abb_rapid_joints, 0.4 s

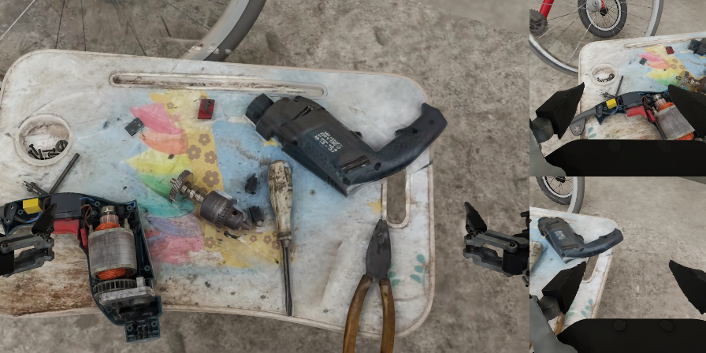R joints -81 38 16 138 60 -31 41, 410 -205 148, 79 13 -60, 15 -99 -1, 92. L joints 101 -45 -56 -125 -47 35 5, 417 350 149, 78 -17 -60, -23 -97 -2, 92. Camera 117 71 960, 37 0 -93, -1 -100 0
T_ROB_R: MoveAbsJ [-81.4,37.8,15.8,137.5,60.3,-31.0,41.0], vmax, fine, tool0;
T_ROB_R: g_MoveTo 92.2;
T_ROB_L: MoveAbsJ [100.6,-45.0,-56.2,-125.4,-46.8,35.0,4.7], vmax, fine, tool0;
T_ROB_L: g_MoveTo 92.2;

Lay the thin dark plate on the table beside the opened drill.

T_ROB_L: MoveAbsJ [91.6,-34.9,-47.6,-121.9,-52.2,40.6,1.4], vmax, fine, tool0;
T_ROB_L: g_MoveTo 43.2;
